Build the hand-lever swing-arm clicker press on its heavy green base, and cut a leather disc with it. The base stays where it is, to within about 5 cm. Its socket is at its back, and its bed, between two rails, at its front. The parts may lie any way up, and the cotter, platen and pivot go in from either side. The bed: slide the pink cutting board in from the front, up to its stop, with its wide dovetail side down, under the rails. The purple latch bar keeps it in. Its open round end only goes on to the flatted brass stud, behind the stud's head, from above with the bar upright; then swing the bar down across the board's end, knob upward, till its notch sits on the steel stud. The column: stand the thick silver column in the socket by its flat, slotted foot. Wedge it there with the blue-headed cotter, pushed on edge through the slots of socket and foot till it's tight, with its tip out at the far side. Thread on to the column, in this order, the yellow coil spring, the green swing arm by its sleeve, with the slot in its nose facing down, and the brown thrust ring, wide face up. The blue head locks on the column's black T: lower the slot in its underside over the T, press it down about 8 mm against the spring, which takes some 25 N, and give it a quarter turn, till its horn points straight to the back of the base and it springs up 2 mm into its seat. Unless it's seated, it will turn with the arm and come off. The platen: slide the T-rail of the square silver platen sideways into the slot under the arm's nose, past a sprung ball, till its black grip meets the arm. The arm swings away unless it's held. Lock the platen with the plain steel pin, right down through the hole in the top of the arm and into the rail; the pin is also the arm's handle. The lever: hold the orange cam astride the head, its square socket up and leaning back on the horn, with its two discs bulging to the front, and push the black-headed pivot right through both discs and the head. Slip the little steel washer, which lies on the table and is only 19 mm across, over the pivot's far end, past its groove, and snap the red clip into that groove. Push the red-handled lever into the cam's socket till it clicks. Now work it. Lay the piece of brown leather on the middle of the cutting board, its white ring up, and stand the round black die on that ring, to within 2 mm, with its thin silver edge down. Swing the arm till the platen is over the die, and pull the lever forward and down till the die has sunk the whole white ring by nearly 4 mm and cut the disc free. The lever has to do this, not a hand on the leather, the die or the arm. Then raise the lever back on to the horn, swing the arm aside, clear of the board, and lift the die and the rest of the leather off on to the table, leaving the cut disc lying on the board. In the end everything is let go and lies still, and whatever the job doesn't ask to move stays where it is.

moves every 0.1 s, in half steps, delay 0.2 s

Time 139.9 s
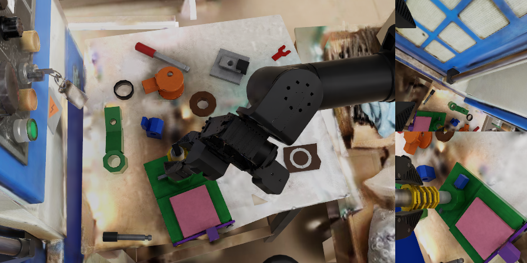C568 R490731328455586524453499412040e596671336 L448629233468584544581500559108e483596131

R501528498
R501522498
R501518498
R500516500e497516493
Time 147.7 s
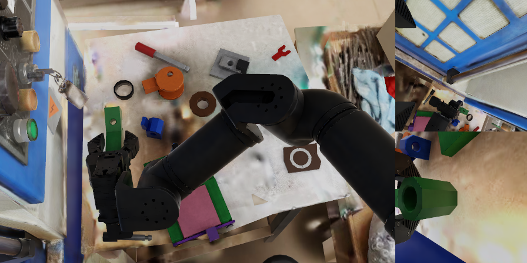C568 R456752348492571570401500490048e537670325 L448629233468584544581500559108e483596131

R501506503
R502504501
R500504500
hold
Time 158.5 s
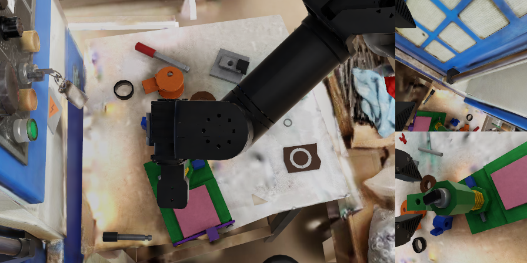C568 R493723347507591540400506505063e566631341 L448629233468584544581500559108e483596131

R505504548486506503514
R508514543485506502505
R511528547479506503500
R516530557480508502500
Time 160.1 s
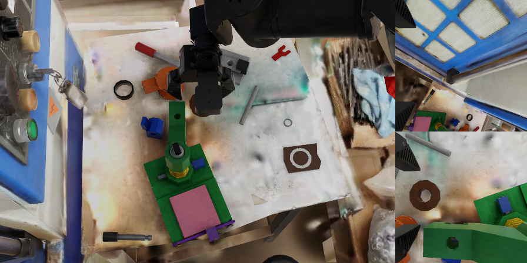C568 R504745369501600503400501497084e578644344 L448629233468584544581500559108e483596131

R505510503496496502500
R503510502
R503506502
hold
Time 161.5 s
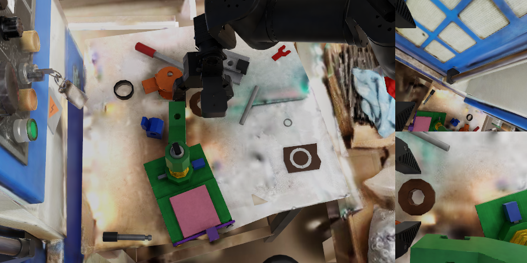C568 R505755369500600500400500494076e575649343 L448629233468584544581500559108e483596131

R503514499
R501512498
R500508500
R500506500
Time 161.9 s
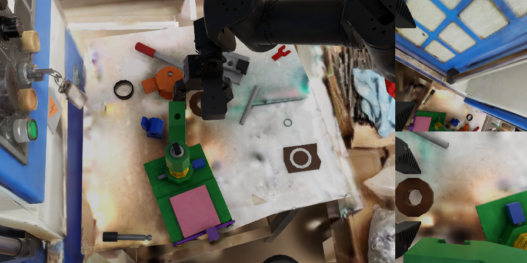C568 R505758369500600499400500494076e574650343 L448629233468584544581500559108e483596131

hold
hold
hold
hold
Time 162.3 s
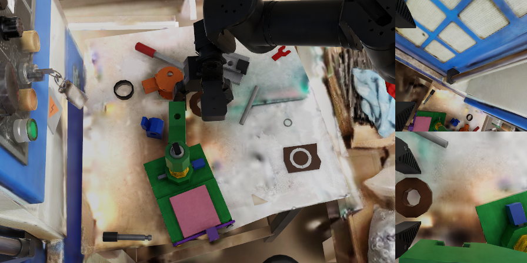C568 R505759369500600499400500493076e573651343 L448629233468584544581500559108e483596131

hold
R500500500500500500460
R500500500500500500460
R500500500500500500460
R500500500500500500460
R500500500500500500460
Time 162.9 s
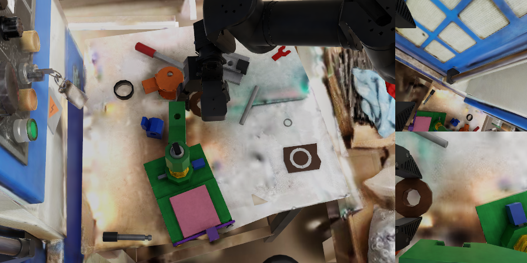C568 R505759369500600499400500493062e573651343 L448629233468584544581500559108e483596131

R500500500500500500460
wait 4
R500466500
R500432500500502500490
R500402493499518502490
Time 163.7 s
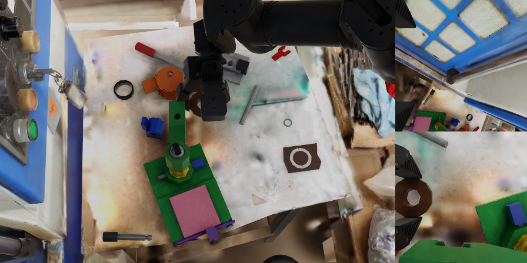C568 R506757369501600499400501493062e576649343 L448629233468584544581500559108e483596131

R502390482498532503490
R500386474498536503490
R497388470498538503490e561480493
R484394454495536504490e544488494
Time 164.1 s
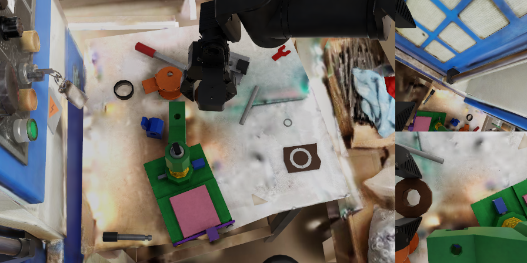C568 R509739366502600498401503514062e584643343 L448629233468584544581500559108e483596131

R473400438491534506490
R466424434491524506490
R462442441492516505490
R463454442491514504490
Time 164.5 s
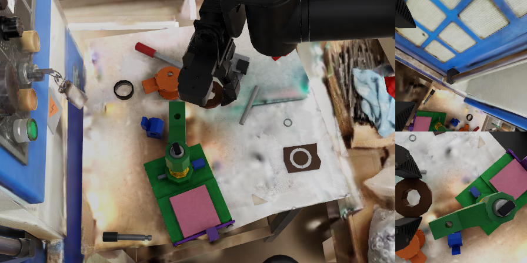C568 R506721356500600492407503538062e590640343 L448629233468584544581500559108e483596131

R472466461495508504490
R474472458500506504490
R470472443502508504490
R465468436503506502490
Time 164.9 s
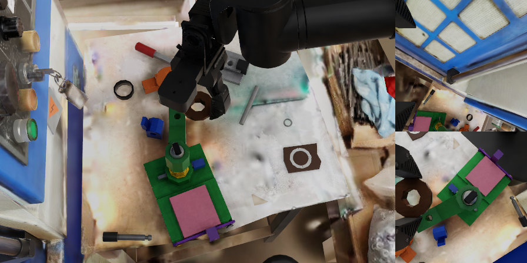C568 R501716346498599488411504546062e588637343 L448629233468584544581500559108e483596131

R475476456e480502502
R480486464506498501490e477504502
R481496462507498500490
R479494461509496501490
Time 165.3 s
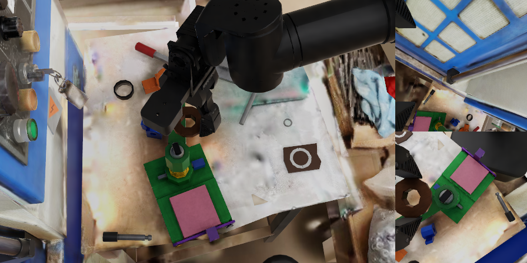C568 R497713337498600491413503550062e583636343 L448629233468584544581500559108e483596131

R482492472507498500490
R484492476506498501490
R486492482506498501490
R489492484
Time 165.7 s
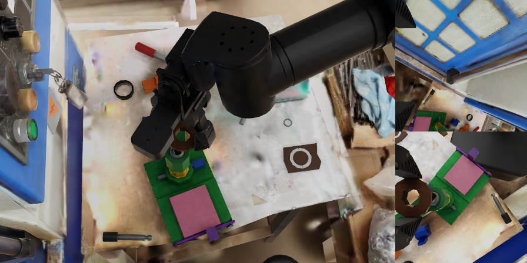C568 R494713331499600496413501549062e578636343 L448629233468584544581500559108e483596131

R490492486503498502490
R490492486504498500490
R489492484
R490492486
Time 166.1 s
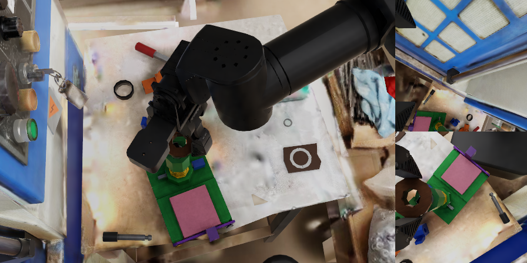C568 R493714329500600499412501548062e575635343 L448629233468584544581500559108e483596131

R494492491
R494492494
R495492497
R495492497
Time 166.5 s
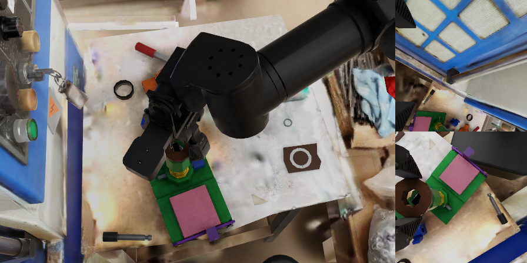C568 R493713327501600500412501548062e573635343 L448629233468584544581500559108e483596131

R495494497
R495494497
R497492498
R497492498
R495492497
R495492497
R497492498
R497492498
R497492498
R494496499
R492498497
R494506499
R496508500
R496508500
R497510501
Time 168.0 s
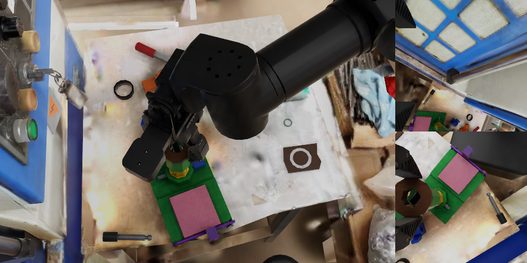C568 R492714327500600500412500548062e573635343 L448629233468584544581500559108e483596131

R497512501
R498512499
R501508498
R501504498
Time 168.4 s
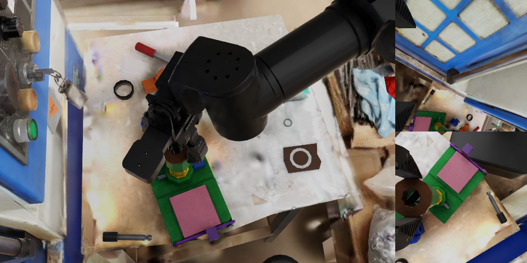C568 R491716327499600500412500548062e572636343 L448629233468584544581500559108e483596131

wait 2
R500508500
R500512500
R503512499
R503514499
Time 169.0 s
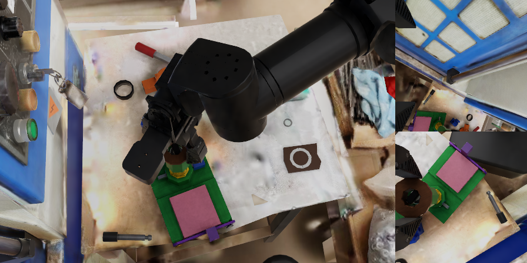C568 R491717327499600500412500548062e572637343 L448629233468584544581500559108e483596131

R502516501
R503514499
R503506499
R501504498
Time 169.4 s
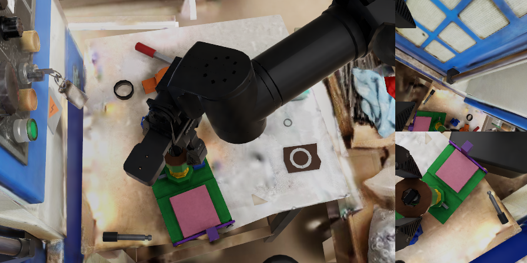C568 R491720327499600500412500548062e572638343 L448629233468584544581500559108e483596131

hold
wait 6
R500502500500498500517
R500502500500498500517
R500500500500500500514
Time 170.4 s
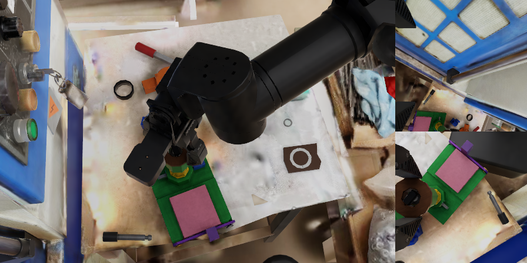C568 R491720327499600500412500547063e572638343 L448629233468584544581500559108e483596131

R501498503500502500506
hold
hold
hold
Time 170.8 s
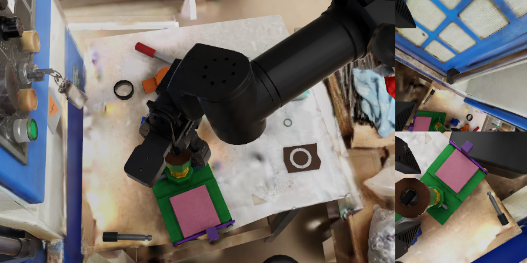C568 R491720327500600500412500547077e572637343 L448629233468584544581500559108e483596131

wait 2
R500494500
R497460505502494501500
R495428508502490501500
R484442525508478503500
R475470536510466504500
R483494539509462501500
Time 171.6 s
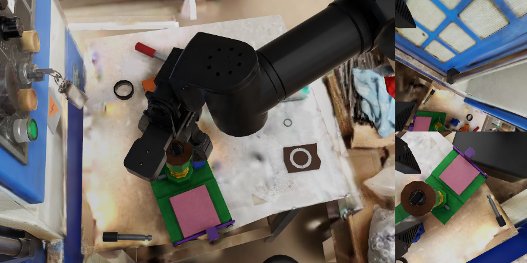C568 R490711329499600502408498539077e573634343 L448629233468584544581500559108e483596131

R482500540510464499500
R481508538510464499500
R479514534509464501500
R479524529508464503500
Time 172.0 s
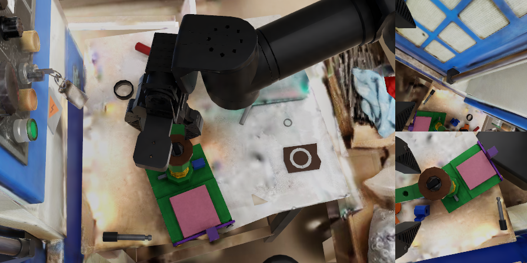C568 R485710336497600508401496511077e574633343 L448629233468584544581500559108e483596131

R476532527510462504500e492524502
R481534523508468503479e489524503
R479530515505472503479
R474526515507468504484
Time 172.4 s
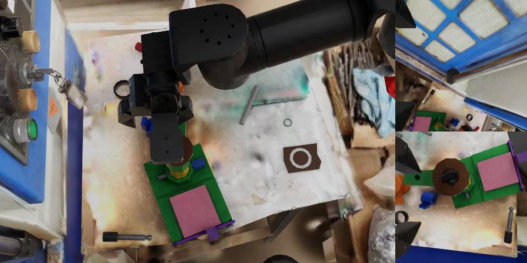C568 R481716342492599512401494485073e573635343 L448629233468584544581500559108e483596131

R475534517508464503494
R482538517506462499500
R483536515504462498500
R484532514503462499500
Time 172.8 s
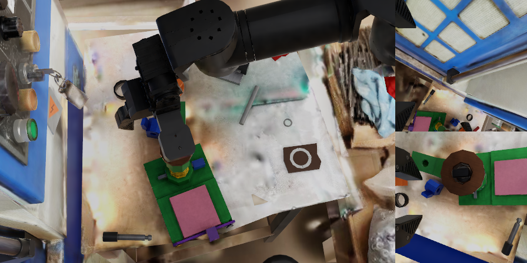C568 R475721345486598514409492459057e569638343 L448629233468584544581500559108e483596131

R486532510504462498500e465518495
R488532511502462497500e460520492
R482526505499462497500
R489522510499464497500
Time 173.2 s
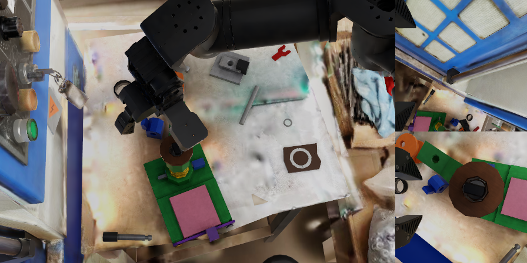C568 R473728347483598511425495435057e562640341 L448629233468584544581500559108e483596131

R495526508500462496500
R503530511501462494500
R505532510501462494500
R511530512500466493500
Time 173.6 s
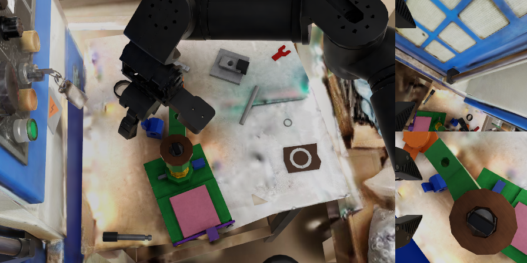C568 R472734349484598506446497416057e552642339 L448629233468584544581500559108e483596131

R514524508500472493500
R510518506500478496500
R503508499499488497500
R503508499499490497500
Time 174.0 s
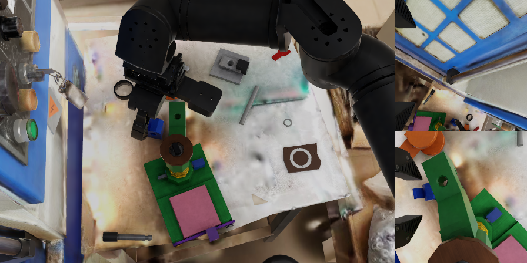C568 R476740352488599504465499406057e546643336 L448629233468584544581500559108e483596131

R505510503499488497500
R508512503500488496500
R510512504500490496500
R511512505500490496500
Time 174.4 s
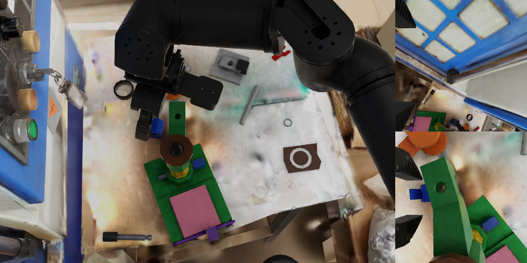C568 R476742352489599502472499404057e544643335 L448629233468584544581500559108e483596131

R513512506502490497500
R510510504502490497500e495486497
R506506501501494498500e493486496
R506500506
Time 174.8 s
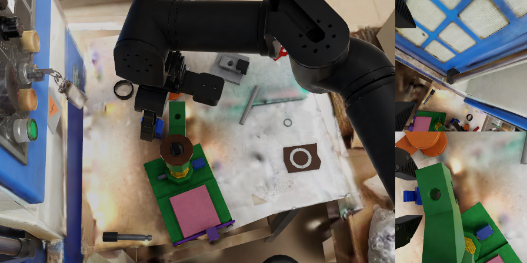C568 R478744352490600501479499402057e543643334 L448629233468584544581500559108e483596131

hold
hold
hold
hold
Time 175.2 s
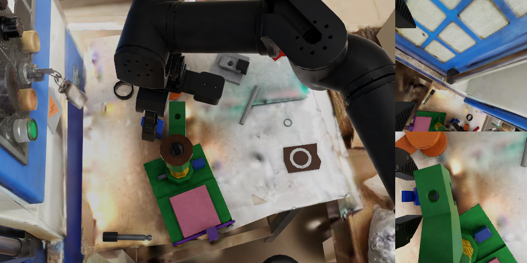C568 R478744353491600502480500402057e542642334 L448629233468584544581500559108e483596131

hold
R499520502500500500491
R498534503500498500491
R502538501499498497493
R500530500
R498524499
R500520500
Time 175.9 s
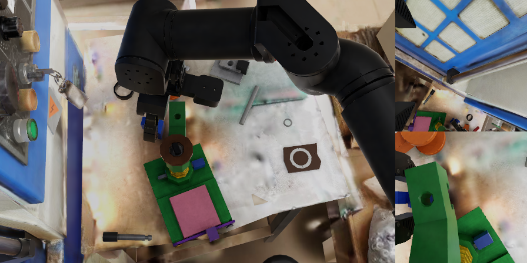C568 R478750353491600502481500402048e541644333 L448629233468584544581500559108e483596131

R500518500
R500516500
R500516500
R500512500
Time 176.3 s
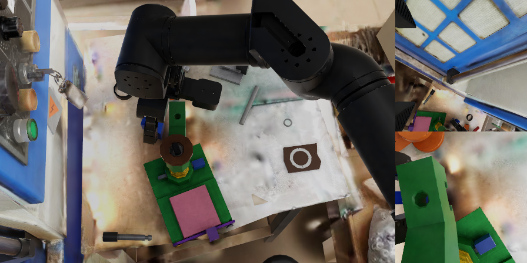C568 R478753353491600502481500402048e539646333 L448629233468584544581500559108e483596131

R499510497
R498508499
R500506500
R500504500
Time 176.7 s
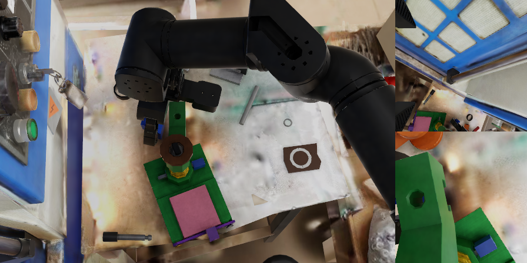C568 R477755353491600502481500402048e539647332 L448629233468584544581500559108e483596131

hold
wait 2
R500502500500500500460
R500502500500500500460
R500500500500500500463
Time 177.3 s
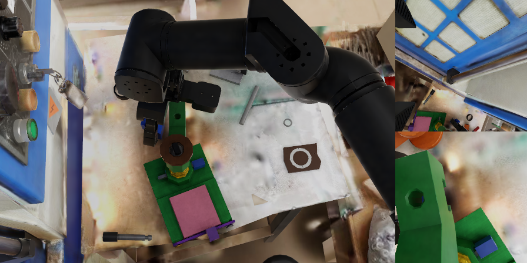C568 R477756353491600502481500402038e539648332 L448629233468584544581500559108e483596131

R500500500500500500468
R500500500500500500468
R500500500500500500468
hold
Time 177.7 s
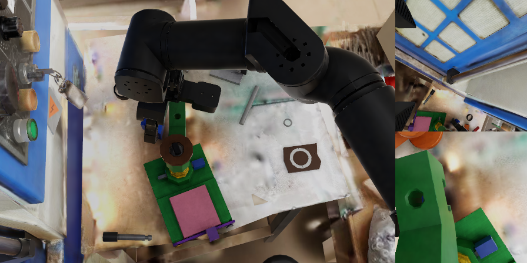C568 R477756353491600502481500402034e539646332 L448629233468584544581500559108e483596131

R500500500
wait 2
R501470498
R501440498
R494410499502492504490
R490396494504486505490
R492390490507480504490
R490388489508478505490
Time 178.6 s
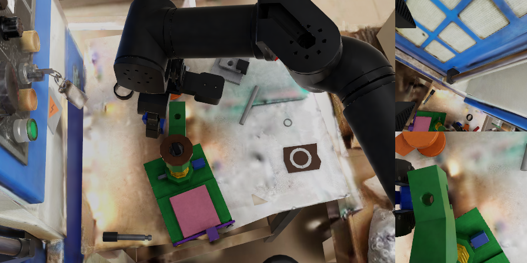C568 R479742353492600503485502401034e542639334 L448629233468584544581500559108e483596131

R495388482507476504490
R499388478507474504490
R511404464505468503490e536420495
R520420453503466502490e542424493
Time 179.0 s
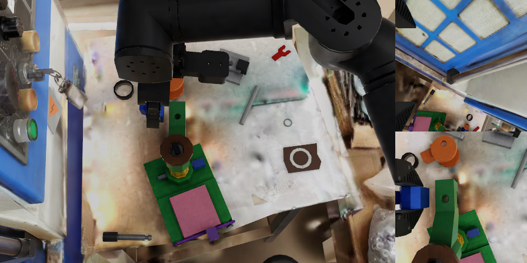C568 R480721350491599507502507400034e548626335 L448629233468584544581500559108e483596131

R534448453505470496490
R534468450501476494490
R528478456499482494490
R519488462497486498490e512466489
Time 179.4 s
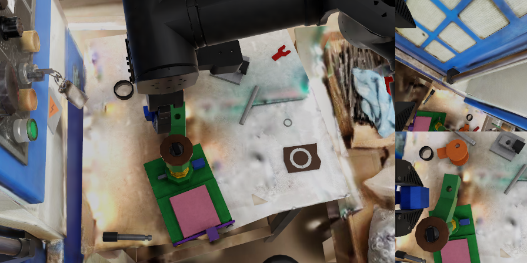C568 R485710339491599505523507403034e554615333 L448629233468584544581500559108e483596131

R512494465496488500490e512468489
R518500476497492498490
R511500479496494500490
R510500480496494500490
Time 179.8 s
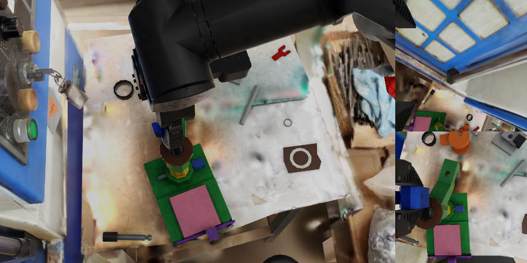C568 R489709332492600502532504405034e556611332 L448629233468584544581500559108e483596131

R507500485
R504498486497496501490e505482492
R502498485e504480490
R506498490498496499490
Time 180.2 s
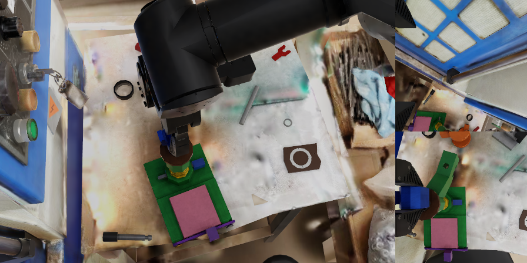C568 R490710329492600498535501406034e558610332 L448629233468584544581500559108e483596131

R506500490
R504500493
hold
hold
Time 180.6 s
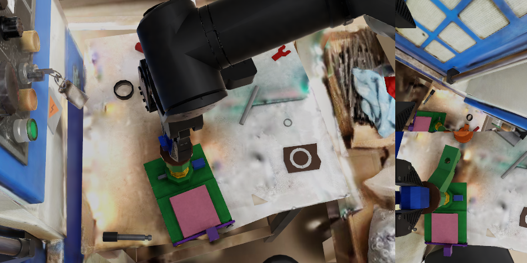C568 R491710327493600497536500407034e558608332 L448629233468584544581500559108e483596131

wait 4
R499502502
R499506502497500501490
R499508502
R501510503
R501510503
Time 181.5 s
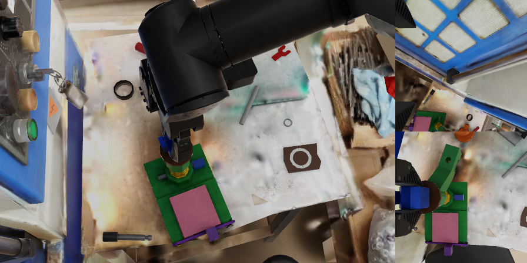C568 R491710327492600496536499407034e558609332 L448629233468584544581500559108e483596131

R501512503
R501514503
R501514503
R501510503
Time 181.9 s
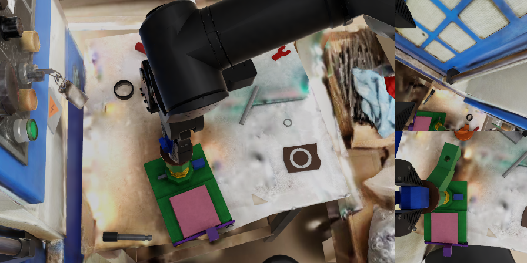C568 R491712327492600496536499407034e558609332 L448629233468584544581500559108e483596131

R502506501
R499502502
hold
hold
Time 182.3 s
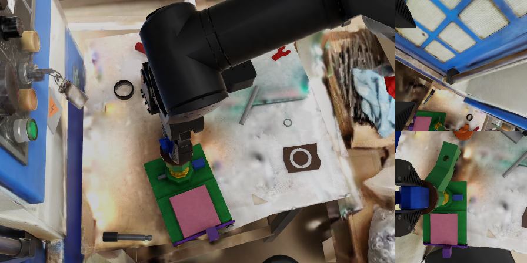C568 R491713327492600496536499407034e558610333 L448629233468584544581500559108e483596131

R503506499
R506512499499498497490
R508514498
R512516500
R514522500499500494490
R515524498
